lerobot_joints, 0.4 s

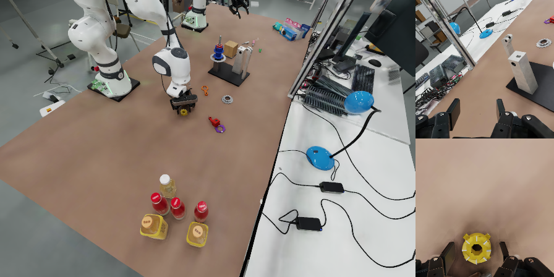R joints 14 16 -8 -148 9 164 44, 437 -495 17, -1 0 -100, -72 -69 1, 65. L joints -90 -32 68 -147 156 165 -96, 478 261 291, 72 -50 -48, -69 -59 -42, 54. Camera 834 -1081 767, -20 53 -83, 89 44 6
{"right_j1.pos": 14.2, "right_j2.pos": 15.7, "right_j3.pos": -8.5, "right_j4.pos": -147.8, "right_j5.pos": 8.9, "right_j6.pos": 164.2, "right_j7.pos": 44.0, "right_grip.pos": 72, "left_j1.pos": -89.6, "left_j2.pos": -32.4, "left_j3.pos": 67.9, "left_j4.pos": -146.6, "left_j5.pos": 156.0, "left_j6.pos": 165.0, "left_j7.pos": -96.4, "left_grip.pos": 59}

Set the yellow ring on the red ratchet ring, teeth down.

{"right_j1.pos": 13.9, "right_j2.pos": 16.5, "right_j3.pos": -8.1, "right_j4.pos": -147.6, "right_j5.pos": 9.4, "right_j6.pos": 165.0, "right_j7.pos": 43.4, "right_grip.pos": 22, "left_j1.pos": -89.6, "left_j2.pos": -32.4, "left_j3.pos": 67.9, "left_j4.pos": -146.6, "left_j5.pos": 156.0, "left_j6.pos": 165.0, "left_j7.pos": -96.4, "left_grip.pos": 59}
